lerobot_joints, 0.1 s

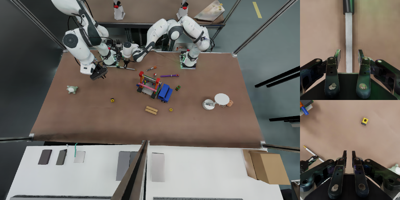R joints 39 -14 -18 -120 -5 105 -15, 451 -371 363, -5 -2 -100, 62 -79 -1, 12. L joints -89 58 12 -69 -23 141 29, 103 -292 41, -4 -28 -96, -99 16 0, 35. Camera 877 25 1053, -31 0 -95, -2 100 0
{"right_j1.pos": 38.8, "right_j2.pos": -13.8, "right_j3.pos": -18.4, "right_j4.pos": -120.1, "right_j5.pos": -4.6, "right_j6.pos": 104.8, "right_j7.pos": -14.9, "right_grip.pos": 14, "left_j1.pos": -89.3, "left_j2.pos": 57.9, "left_j3.pos": 11.7, "left_j4.pos": -69.1, "left_j5.pos": -23.1, "left_j6.pos": 141.2, "left_j7.pos": 29.0, "left_grip.pos": 42}

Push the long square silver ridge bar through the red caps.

{"right_j1.pos": 38.8, "right_j2.pos": -13.8, "right_j3.pos": -18.4, "right_j4.pos": -120.1, "right_j5.pos": -4.6, "right_j6.pos": 104.7, "right_j7.pos": -14.9, "right_grip.pos": 14, "left_j1.pos": -89.0, "left_j2.pos": 60.3, "left_j3.pos": 11.5, "left_j4.pos": -66.6, "left_j5.pos": -23.2, "left_j6.pos": 141.5, "left_j7.pos": 28.8, "left_grip.pos": 42}
